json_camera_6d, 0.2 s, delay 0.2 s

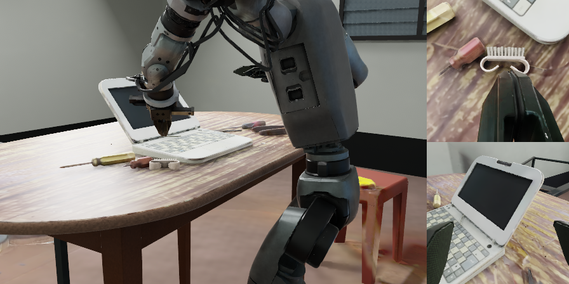R 80 -192 1260, -96 11 -26, -28 -19 94, 81. L -98 -20 902, -1 67 75, 100 0 2, 0. Camera 253, 0 -98 -21
{"right": {"position": [0.080, -0.192, 1.260], "rotation": [-0.054, -0.976, -0.213, -0.276, -0.190, 0.942], "gripper": 0.081}, "left": {"position": [-0.098, -0.020, 0.902], "rotation": [-0.018, -0.746, 0.665, 1.000, -0.004, 0.022], "gripper": 0.000}}

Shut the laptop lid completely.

{"right": {"position": [0.080, -0.192, 1.260], "rotation": [-0.054, -0.975, -0.214, -0.277, -0.191, 0.942], "gripper": 0.082}, "left": {"position": [-0.096, -0.014, 0.897], "rotation": [-0.036, -0.734, 0.679, 0.999, -0.023, 0.028], "gripper": 0.000}}
